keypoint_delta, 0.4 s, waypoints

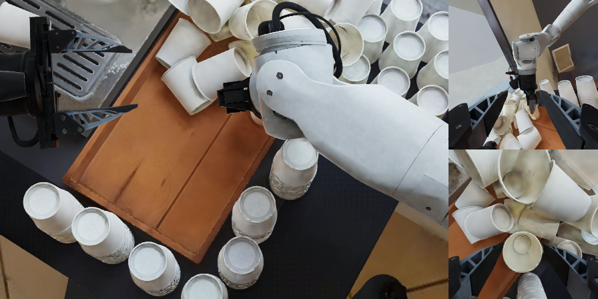R 63 895 328, -4 95 30, 99 0 14, 71. L -116 743 297, 100 2 4, 3 40 -91, 58. Camera 959, 0 96 28, 100 0 0

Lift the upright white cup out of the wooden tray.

R499508501504500501495500500 L500500500500498504500502496
